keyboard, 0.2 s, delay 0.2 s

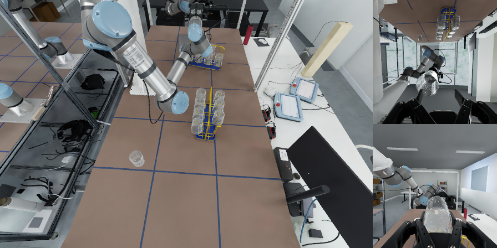R 70 430 1178, 7 4 100, 100 -1 -7, 71. L 117 433 1285, -13 -3 -99, 99 -1 -13, 88. Camera 1004, 1 82 57, 100 -1 0

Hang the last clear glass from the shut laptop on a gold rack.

R> d2 f2 s1 x31 L> x1
